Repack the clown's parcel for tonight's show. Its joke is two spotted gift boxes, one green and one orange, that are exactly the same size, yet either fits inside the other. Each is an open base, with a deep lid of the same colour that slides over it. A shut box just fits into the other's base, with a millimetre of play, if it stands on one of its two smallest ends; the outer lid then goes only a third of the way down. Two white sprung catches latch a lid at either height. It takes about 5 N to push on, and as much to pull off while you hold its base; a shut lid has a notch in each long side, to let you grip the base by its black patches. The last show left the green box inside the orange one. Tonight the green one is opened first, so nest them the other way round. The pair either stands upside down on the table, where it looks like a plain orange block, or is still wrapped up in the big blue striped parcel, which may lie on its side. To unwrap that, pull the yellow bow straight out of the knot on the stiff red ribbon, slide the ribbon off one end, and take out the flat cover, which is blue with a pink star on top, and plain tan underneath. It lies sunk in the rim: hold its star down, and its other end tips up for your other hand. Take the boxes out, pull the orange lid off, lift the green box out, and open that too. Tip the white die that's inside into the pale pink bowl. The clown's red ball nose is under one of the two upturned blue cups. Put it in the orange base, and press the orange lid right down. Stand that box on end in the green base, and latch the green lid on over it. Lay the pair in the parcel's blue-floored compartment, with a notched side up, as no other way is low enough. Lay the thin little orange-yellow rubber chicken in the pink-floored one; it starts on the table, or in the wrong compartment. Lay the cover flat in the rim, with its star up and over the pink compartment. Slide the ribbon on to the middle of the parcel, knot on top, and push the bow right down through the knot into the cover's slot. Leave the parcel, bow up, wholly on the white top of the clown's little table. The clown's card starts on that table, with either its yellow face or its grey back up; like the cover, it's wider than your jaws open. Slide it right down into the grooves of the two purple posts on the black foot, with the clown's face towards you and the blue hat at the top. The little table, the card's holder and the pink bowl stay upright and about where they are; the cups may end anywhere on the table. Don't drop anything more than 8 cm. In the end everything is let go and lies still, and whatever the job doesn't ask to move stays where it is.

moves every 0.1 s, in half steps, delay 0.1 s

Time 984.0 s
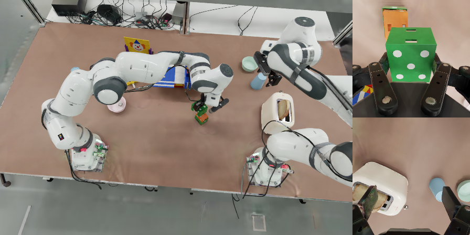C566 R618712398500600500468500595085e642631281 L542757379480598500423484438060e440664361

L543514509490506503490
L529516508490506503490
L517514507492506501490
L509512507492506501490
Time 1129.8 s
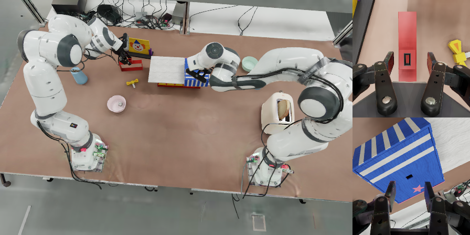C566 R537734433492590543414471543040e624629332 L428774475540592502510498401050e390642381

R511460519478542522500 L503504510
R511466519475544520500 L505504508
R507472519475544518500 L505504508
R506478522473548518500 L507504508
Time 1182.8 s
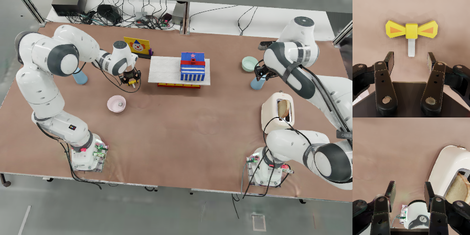C566 R618712398500600500599500512040e632632279 L434786438500600499592500539050e393635369

hold
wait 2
L500512500500498500495
L500522500500498500495
L500530500
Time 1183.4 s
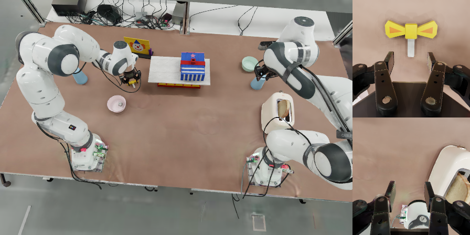C566 R618712398500600500599500512040e632632279 L434787438500600499592500539047e394636370

L502534502
L502532504
L504522504
L504518504
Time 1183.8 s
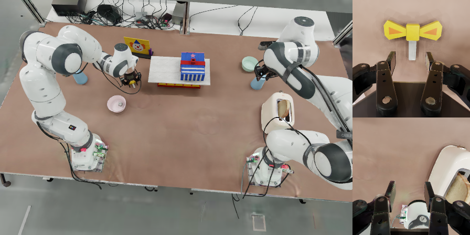C566 R618712398500600500599500512040e632632279 L434791437500600499592501540045e395637372

L504514504
L502516504
L502518504502502498500
L502514504
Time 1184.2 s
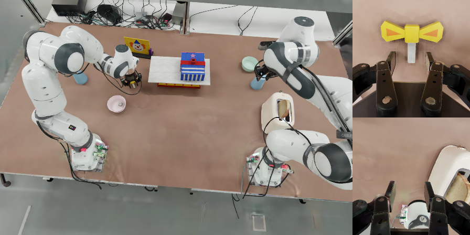C566 R618712398500600500599500512040e632632279 L434794437500600499592501540045e396639374

L502508504
L502504504
hold
hold
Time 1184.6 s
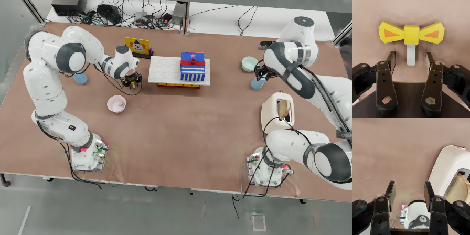C566 R618712398500600500599500512040e632632279 L435795438500600499592501540045e396640375

hold
hold
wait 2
L498500498500502500460
L498500498500502500460
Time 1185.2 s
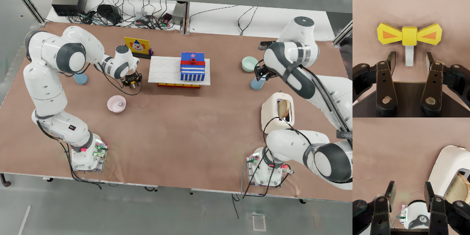C566 R618712398500600500599500512040e632632279 L435795438500600499592500539044e396640375

L498500498500502500460
L498500498500502500471
L498500498500500500485
L498500498500500500489
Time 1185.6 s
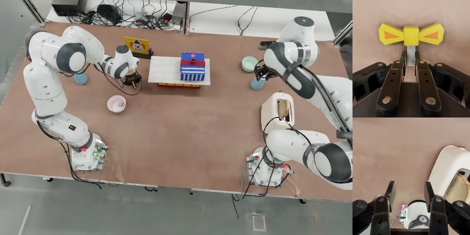C566 R618712398500600500599500512040e632632279 L435795438500600499592500539011e396640375

L498498498500500500489
L498498498500500500489
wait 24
R470496506496498506505 L500474498
R441492511493494513505 L502450498500502500490
R411488515491492519505 L504426498
R415486516491492519500 L504428498
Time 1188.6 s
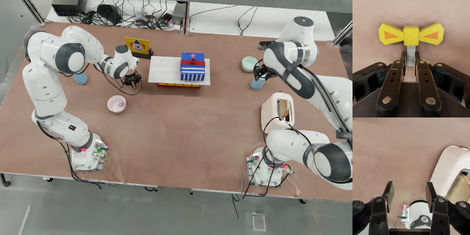C566 R615712398498600500599502512045e632632280 L434793438500600500592500539011e396639374

R405486521488490521500 L517420491500508496490
R400488526486490523500 L531418484501514492490
R390488528484488523500 L543414479503518490490
R406490527485488519500 L535428479501514492490
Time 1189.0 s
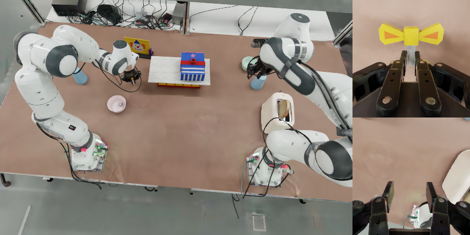C566 R604710399490599498598510516045e632631283 L436783438502600502594498534011e393634367

R404490527486488521500 L539428479503518490490
R398490526484488523500 L543430479503522490490
R390486526484488525500 L550426478505526488490
R405490523486488521500 L543436481503520490490
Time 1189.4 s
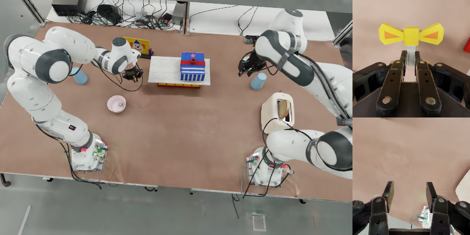C566 R592708402481598494596520520045e633628290 L442774436506600505597493523011e390630359

R404490525486488521500 L543434481505520490490
R400488524486488521500 L545432481505522490490
R390486524486488525500 L552428478507526487490
R405490523488490521500 L547438480505520490490
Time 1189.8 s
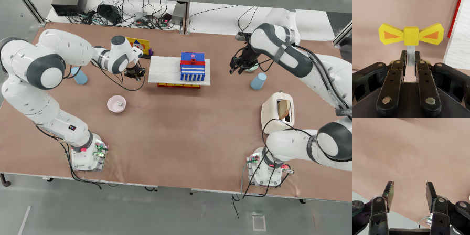C566 R580706404473596489593529523045e633627297 L448765433512599508599487510011e388628352

R403490523488490521500 L548438476505522490490
R400490526488488523500 L552436476507522489490
R388488529488488525500 L558432474509526487490
R404492527490490521500 L550440478507520489490
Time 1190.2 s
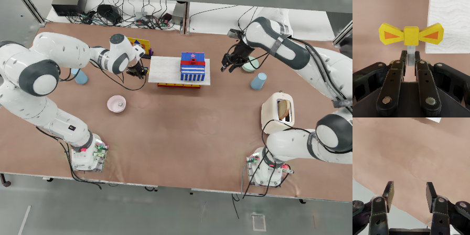C566 R568704405464592485589539526045e633626303 L454758431517598510598483497011e386627346

R402494529490490521500 L552440478507522489490
R396494532490490523500 L554440478509524489490
R386492533490490525500 L560438475511526487490
R402494531492492521500 L552446478509520489490
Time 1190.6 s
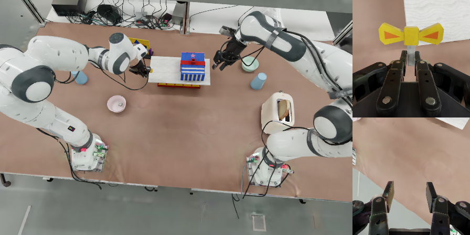C566 R556702407457588480583547528045e632625311 L461751428523596513597479484011e385626341

R400496532492492523500 L553444480509520489490
R396494534492492525500 L555444482511522489490
R386492535492492527500 L561440481513526487490
R402496531492492521500 L555448484511520489490
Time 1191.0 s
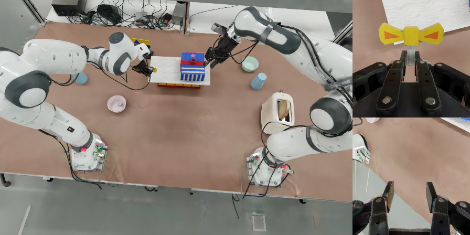C566 R544700409449583476577556530045e631625318 L467744425528595515593477472011e383625337

R400496532492492523500 L557446484513520489490
R394496532492492525500 L559446484515522489490
R384494535492492527500 L565442481517526487490
R402498531492494521500 L557450482513520489490
